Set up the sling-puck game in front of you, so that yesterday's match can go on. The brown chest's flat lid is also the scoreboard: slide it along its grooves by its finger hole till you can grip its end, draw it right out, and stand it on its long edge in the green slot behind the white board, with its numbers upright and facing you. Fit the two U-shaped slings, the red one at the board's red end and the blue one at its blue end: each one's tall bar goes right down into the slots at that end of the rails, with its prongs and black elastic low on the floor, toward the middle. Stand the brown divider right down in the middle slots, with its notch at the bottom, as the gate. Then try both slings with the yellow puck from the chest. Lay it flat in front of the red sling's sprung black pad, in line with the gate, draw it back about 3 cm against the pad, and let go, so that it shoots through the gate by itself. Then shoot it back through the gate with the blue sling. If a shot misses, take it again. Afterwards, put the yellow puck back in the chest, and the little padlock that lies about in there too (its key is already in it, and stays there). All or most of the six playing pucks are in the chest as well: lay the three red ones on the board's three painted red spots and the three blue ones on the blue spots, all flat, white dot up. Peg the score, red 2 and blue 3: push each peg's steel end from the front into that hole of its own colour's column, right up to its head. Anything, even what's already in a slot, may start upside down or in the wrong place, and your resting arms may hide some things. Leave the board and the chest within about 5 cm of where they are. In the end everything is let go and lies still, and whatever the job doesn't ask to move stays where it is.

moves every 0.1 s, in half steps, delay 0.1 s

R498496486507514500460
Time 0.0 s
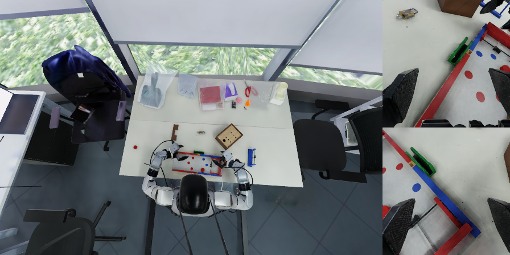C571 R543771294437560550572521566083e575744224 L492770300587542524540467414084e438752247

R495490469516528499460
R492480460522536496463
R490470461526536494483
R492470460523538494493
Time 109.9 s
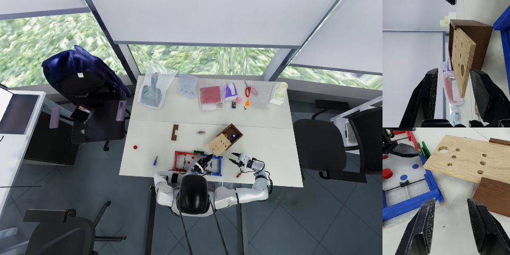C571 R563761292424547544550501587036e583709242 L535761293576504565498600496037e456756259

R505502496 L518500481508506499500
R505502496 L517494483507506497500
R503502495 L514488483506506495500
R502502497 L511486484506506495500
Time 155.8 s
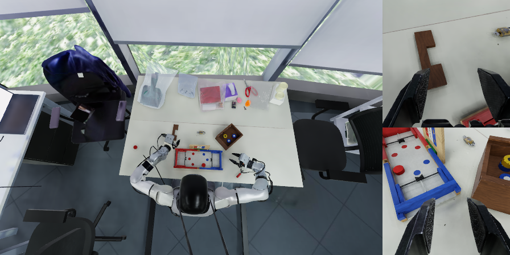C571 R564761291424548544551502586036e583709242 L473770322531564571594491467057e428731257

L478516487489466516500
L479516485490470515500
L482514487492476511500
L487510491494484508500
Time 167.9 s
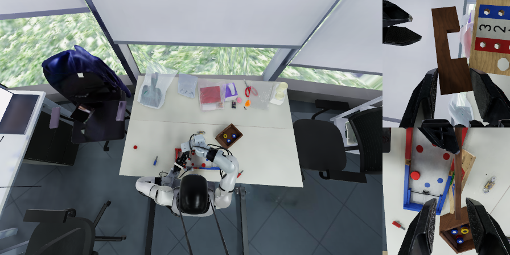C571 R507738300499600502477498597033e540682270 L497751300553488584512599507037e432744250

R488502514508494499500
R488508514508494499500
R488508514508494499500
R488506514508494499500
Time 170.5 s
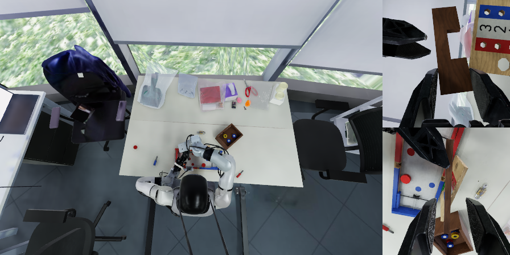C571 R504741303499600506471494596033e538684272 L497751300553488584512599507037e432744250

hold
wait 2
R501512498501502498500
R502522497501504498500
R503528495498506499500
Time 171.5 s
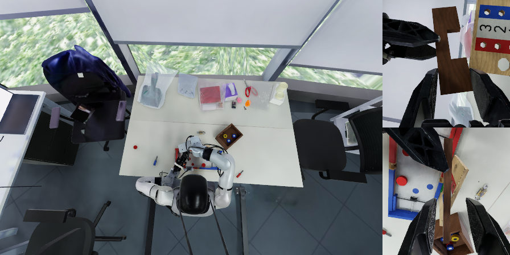C571 R504746303500600507472493596033e537686273 L497751300553488584512599507037e432744250

R501516496
R501518496
R501518496
R499512494
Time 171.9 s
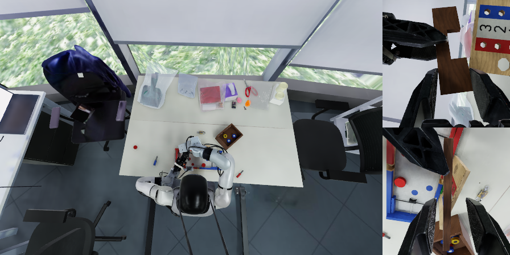C571 R504748303500600507472493596033e537687274 L497751300553488584512599507037e432744250

R499508494
R501506496
R501506496
R501504496
R501504496
R501504496
R501504496
R502504494497502500473
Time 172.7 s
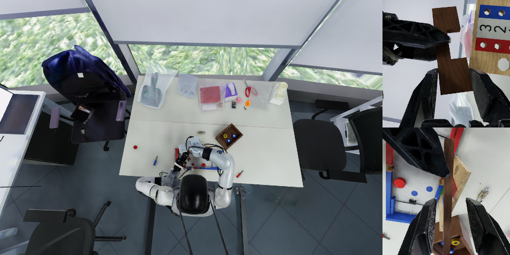C571 R504748303500600507472493596027e537687274 L497751300553488584512599507037e432744250

R501504496497502500473
R500504497499502502486
hold
hold
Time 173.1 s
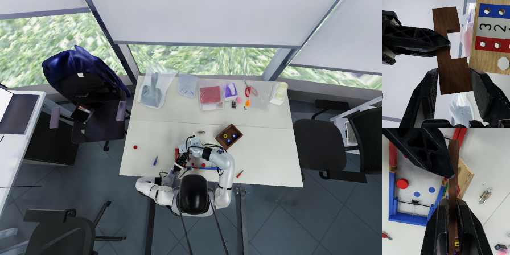C571 R504749302500600506473494596008e537687274 L496751301553488584511599507037e432744250

hold
hold
hold
hold
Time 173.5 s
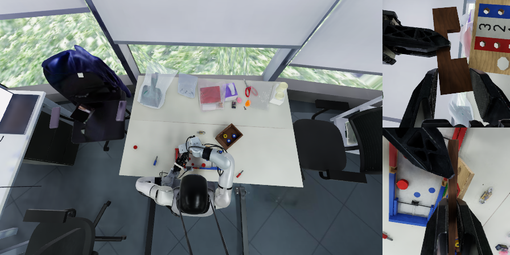C571 R504749302499600506474494596008e537687274 L496751301553488584511599507037e432744250

hold
R502500501500500500492 L500498500500500500514
R502500501500500500492 L500498500500500500514
R502500501500500500493 L500500500500500500513
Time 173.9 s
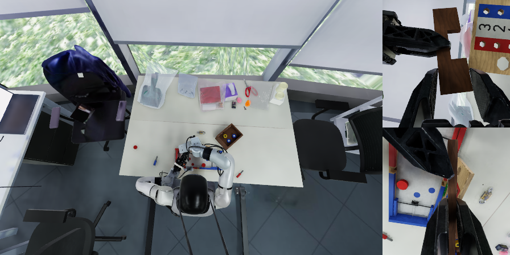C571 R504749303499600506474494596008e538687274 L497751300554488583512599507048e432744250

L497504505
L497502505
L495504504
L495504504
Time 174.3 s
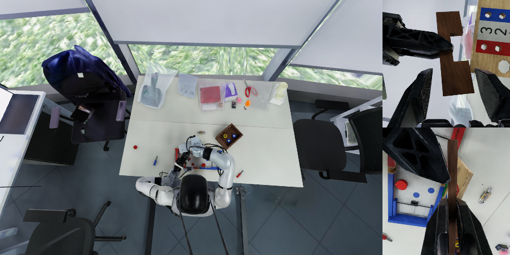C571 R504749302499600506474494596008e538687275 L497750300554487583513599507050e432744250

L495504504
L495504504
L497504505
L497504505
L498504503
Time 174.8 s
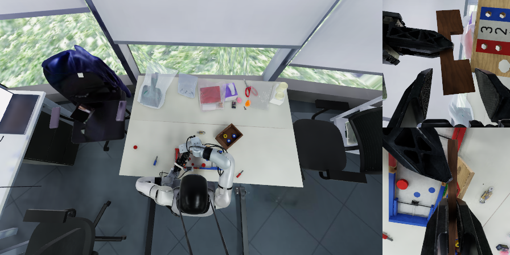C571 R505749302499600506474494596008e538687275 L497751300554488583512599507050e432744250

hold
hold
hold
hold
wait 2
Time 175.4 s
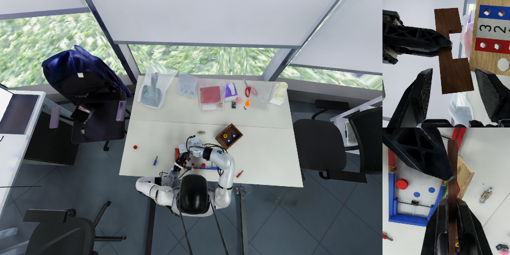C571 R505749302499600506474494596008e538687274 L497751300553488584512599507050e432744250

hold
R502498480497484500493 L490502486
R504498459493470503493 L480504469
R506502446489458505493 L471504465493502495500
R503508443487452505493 L470504469485504490500
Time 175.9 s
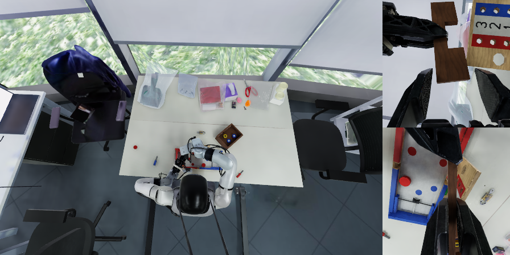C571 R506749298498600503463496593008e542686273 L494752297553489584511599506050e429741247

R502510452485450507493 L470506487472504485500
R502514455485450507493 L471508499462504481500
R505518462485452507493 L471508507457504477500
R507518466487452505493 L470510508456504476500
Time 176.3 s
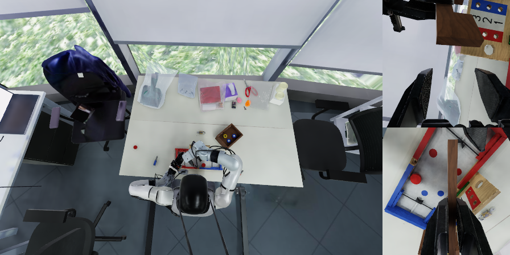C571 R507750291493600495439500579008e547687273 L488754296555500584518598488050e425732245

R506522470487452505493 L471508509456504476500
R507522473487452505493 L471508509454504475500
R506524477485452507493 L470510508454504478486
R507524483485452507493e514538515 L469508510454502478486
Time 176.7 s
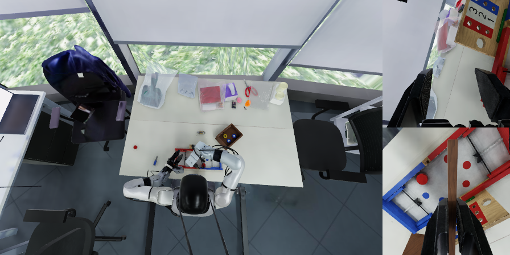C571 R509754287493598484418504557008e551692274 L482756297559517579529587460042e422720244

R508528489485452507493 L470506511456502476491
R505526493487452508493 L468506514456502476500
R504526498489452509493 L467506516457502477500
R503528500489452509493 L465506515457500477500
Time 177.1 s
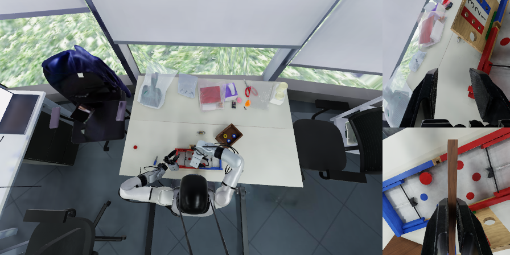C571 R511759286495597475407504536008e552698277 L478758298564529572535572440037e422713244

R504532508489454509493 L464504516459500478500
R504536512487452508493 L463502518459500478500
R502542514490464508493 L462500520461500480500
R501544513493476507493 L460500518461498482500
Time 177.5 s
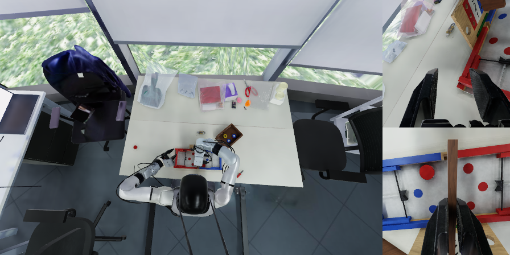C571 R513767288500595468401503510008e549706280 L474760299570539560540549422037e422710244

R498528506497488505493 L469496517475496487500
R494510501498494506493e485498504 L467496519473496486500
R492500497e489486502 L466498520470498484500
R494500491 L471494521478496487500
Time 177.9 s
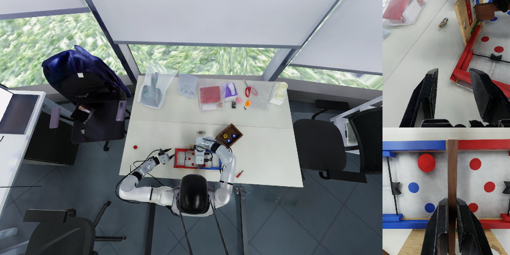C571 R514770291501595469400502505008e546710281 L470761299574544550541529414037e422710244

R489500488493500503493 L471494521479496488500
R490498490 L473496518478496489500
R489496492 L471496521478496489500
R490496493 L476494517486494492500
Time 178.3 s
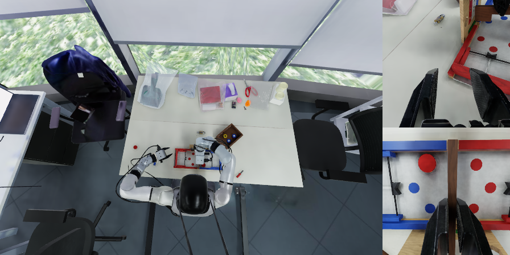C571 R514771290501595468400503505008e545709281 L467762300578546542541513410037e422712245

R491498491 L476492517487494494500
R490498490 L476492517486496492500
R490498490e493490500 L473492520482496490500
R490498490e490488500 L475492519484494491500
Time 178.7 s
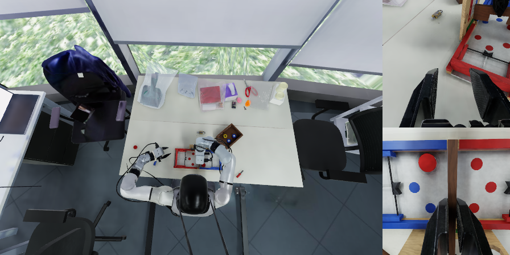C571 R514771290501595469400503505008e545708281 L465763301580548536540502408037e422713246

R490498490495500504493 L480490518492494494500
R491498491495500504493 L486488517500494497500
R491498491497500505493 L490488515504494498500
R490498490497500505493 L490486515504494498500
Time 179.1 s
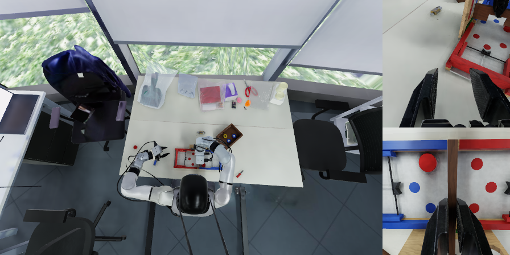C571 R514771290501595468400503505008e544707281 L463763301581548534540497409037e422715246

R491498491 L491486516504494498500
R492498494 L491486516504494498500
R492498494 L491486516504494498500
R492498494 L491486516504494498500
R493498493 L491486516504494498500
R492498494 L491486516506494499500
R492498494 L491486516506494499500
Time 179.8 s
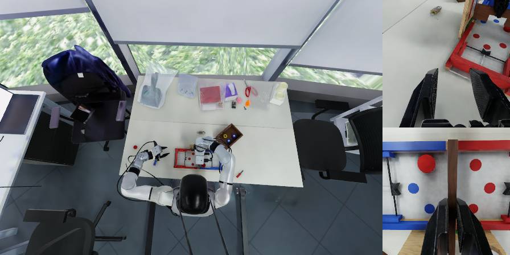C571 R514771290500595468400502505008e544707281 L463764301581548534540496409037e422715246

R493498493 L491486516506494499500
R493498493 L491486516504494498500
R493498493 L492486514504494498500
R493498493 L492488511504494498500
R493498493 L493490510
R493498493 L493490510
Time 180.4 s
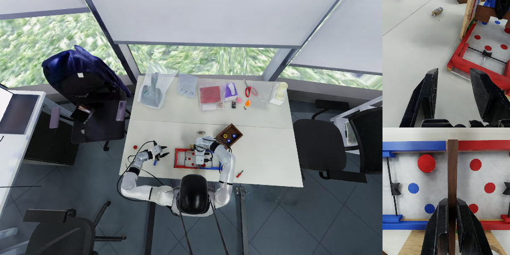C571 R514771290500595468400502505008e545707281 L463763302581547535541497409037e422715246

R492498494 L491492509
R492498494 L491492509
R492498494 L491492509
R493498495 L491492509
R492498494 L491492509
R492498494 L495494507
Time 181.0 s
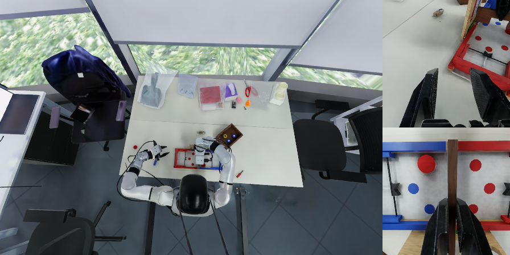C571 R514771290500595468400502505008e545707281 L463762302581547536542497409037e422714246

R493498495 L497496505
R493498495
R492498494
R492498494
R492498494
R492498494
R492498494
R492498494
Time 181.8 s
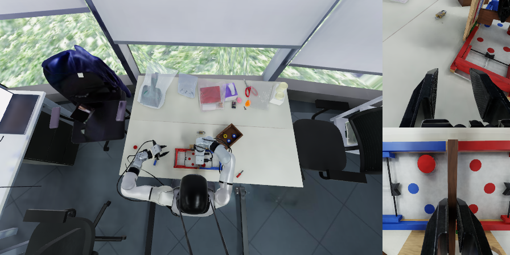C571 R513771290500595468400502505008e544707281 L462762303580546537543498410037e422714246

R495498497
R497498498
hold
hold
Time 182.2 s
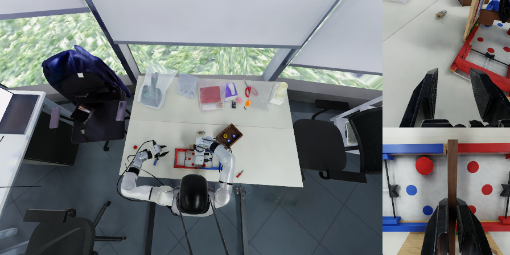C571 R513770289499594467400501505008e544707281 L462762303580547537543498410037e422714246

R500500497
R501502496502498501493
R501506496
R504508501
R503510502
R504510501
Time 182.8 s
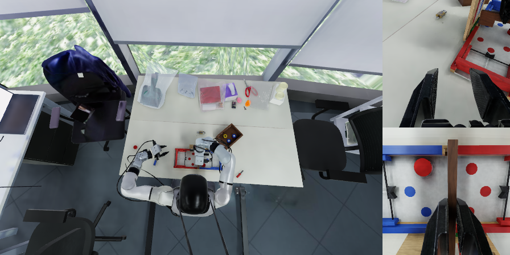C571 R512771289499595468400500505008e545707281 L462762303580547537543498410037e422714246

R504512501
R504512501
R504512501
R503510500
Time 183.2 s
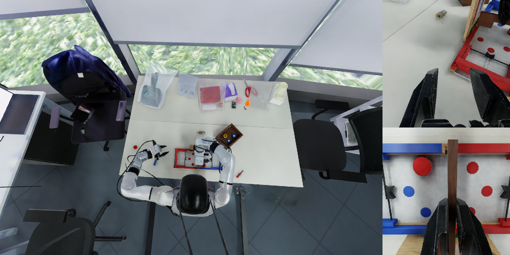C571 R512772289499595468400500505008e544708281 L462762303580547537543498410037e422714246

R503508500
R503506500
R506506499
R506506499
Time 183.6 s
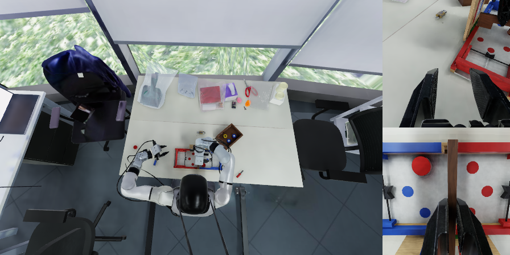C571 R512772289499595468400500504008e544708281 L462762303580547537543498410037e422714246

R506506499
R504506498
R504506498
R504506498
R504506498
R504506498
R504500498
R504492498
R504486498
R503484500
R497488500
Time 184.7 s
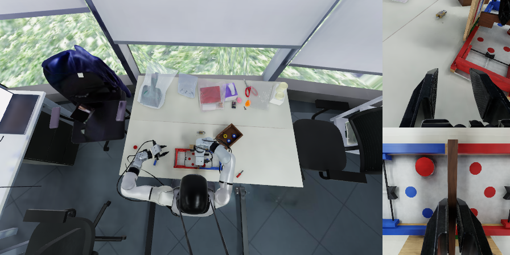C571 R513772289500595468400501504008e545708281 L462762303580547537543498410037e422714246

R497494500
R497498500
R499500502
R499502502
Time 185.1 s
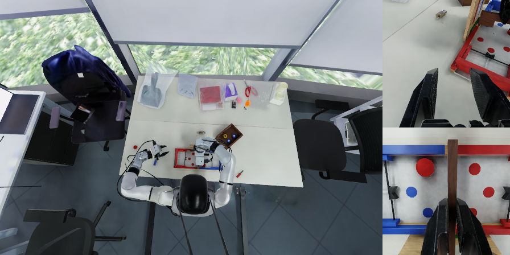C571 R513771289499595468400501504008e545707281 L462762303580547537543498410037e422714246

R500504503
R500506503
R500506503
R499506502
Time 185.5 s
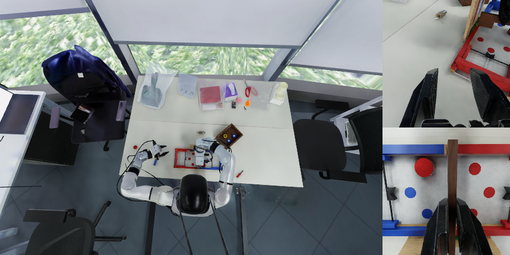C571 R513773289499595468400501505008e545708281 L462762303580547537543498410037e422714246

R500504503
hold
hold
hold
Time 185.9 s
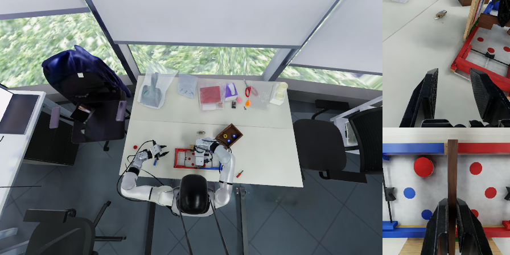C571 R513773289499595468400501505008e545708281 L462762303580547537543498410037e422714246

hold
R498500506
R498500510497500500493
R498502510502500501493
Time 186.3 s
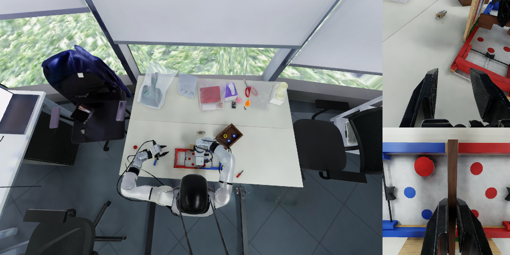C571 R513774289501594467400502502008e544709281 L462762303580547537543498410037e422714246

R498500510507504500493
R497500508512504501493
R497502505512502501493
R497500505512502501493
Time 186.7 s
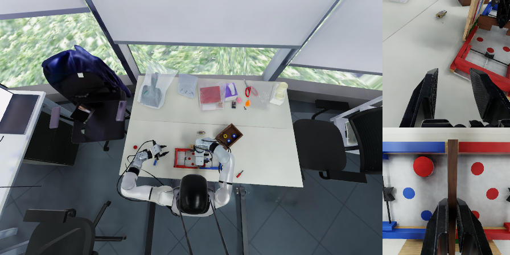C571 R513774289500595469400501504008e544709281 L462762303580547537543498410037e422714246

R498500506512502501493
R498500503510502500493
R498500503510500500493
R498504503507500500493
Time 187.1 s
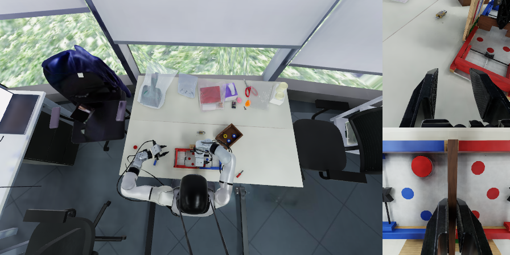C571 R513775289500597474400501504008e545707281 L462762303580547537543498410037e422714246

R498506503
R499508502
R497510500
R498512499
